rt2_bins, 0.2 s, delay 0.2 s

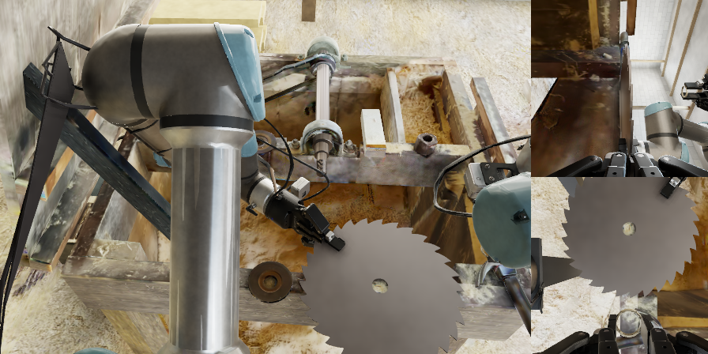R 267 -296 180, 1 0 -100, 100 -1 1, 29. L 364 -73 5, -60 -80 1, 1 1 100, 5. Camera -111 3 753, 65 9 -75, 9 -100 -4

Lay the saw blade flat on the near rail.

0 128 128 128 128 128 128 203 128 128 128 128 127 128 102
